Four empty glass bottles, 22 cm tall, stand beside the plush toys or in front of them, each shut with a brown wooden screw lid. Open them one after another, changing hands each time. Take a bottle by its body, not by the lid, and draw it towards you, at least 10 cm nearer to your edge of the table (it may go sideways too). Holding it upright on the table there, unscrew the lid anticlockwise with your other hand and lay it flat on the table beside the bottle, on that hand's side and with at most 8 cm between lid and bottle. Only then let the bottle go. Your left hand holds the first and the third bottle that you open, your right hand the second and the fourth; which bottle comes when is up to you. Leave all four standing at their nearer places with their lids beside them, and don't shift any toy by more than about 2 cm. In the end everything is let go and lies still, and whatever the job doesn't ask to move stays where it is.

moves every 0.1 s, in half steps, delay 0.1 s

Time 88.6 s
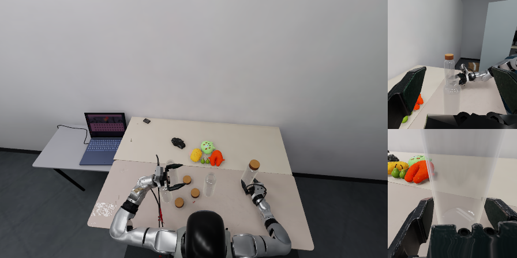C550 R577737356472519594596501528063e588707274 L492675334597484518518500402081e429692285

R488486495506496500490 L552478496
R490488496506496500490 L554482497496506502500
R490488493506496500490 L564478498497506500500
R487488491506496500490 L579468496500508503500
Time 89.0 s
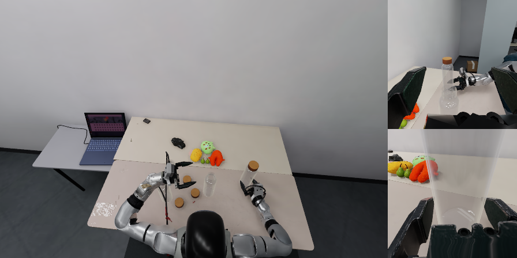C550 R575737354470518594595501530063e588707273 L503671334598487515516501401081e432692293

R488488495506496500490 L554484497497504503500
R488488495506496500490 L555488499497504506500e535502551
R487488494506496500490 L565484499497506506500e546500560
R485488489506496500490 L581476497500510508500
